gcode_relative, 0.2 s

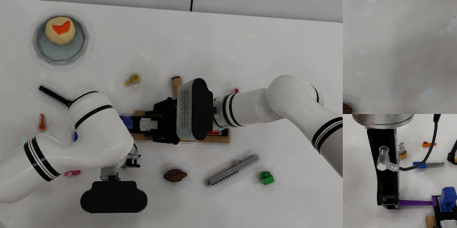R 323 65 24, -2 70 -71, 100 3 0, 36. L 241 126 19, 0 0 -100, -2 100 0, 12. Camera 159 19 910, 21 1 -98, 5 -100 0

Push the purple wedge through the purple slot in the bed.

T1 G91 G1 X0.0 Y0.0 Z0.0 A0.0 B0.0 C0.0 S26.5
T2 G91 G1 X4.0 Y-0.1 Z-0.2 A-0.1 B0.0 C-0.1 S0.6
